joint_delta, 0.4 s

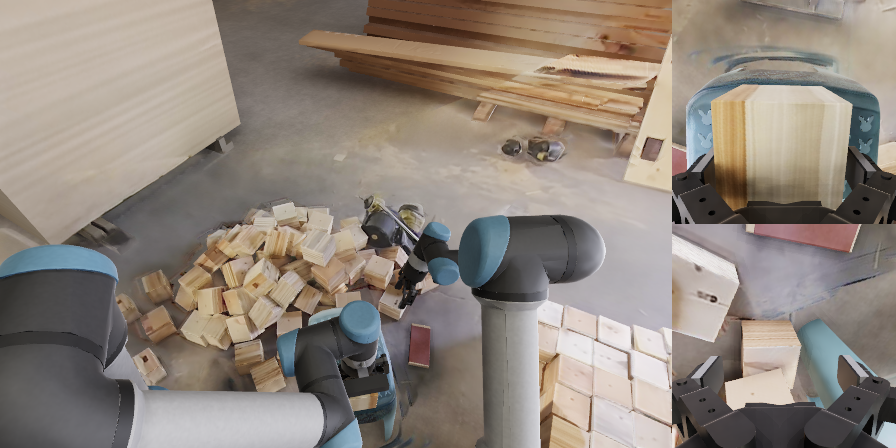R joints -181 -46 101 -134 -71 93, 580 -183 205, -17 33 -93, -98 6 20, 85. L joints -254 -81 126 -135 -90 99, 251 -4 364, 0 0 -100, -12 99 0, 85. Camera -71 42 1226, 71 -2 -71, -5 -100 -2

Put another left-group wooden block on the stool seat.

R500500500500500500501 L500477488534500500501
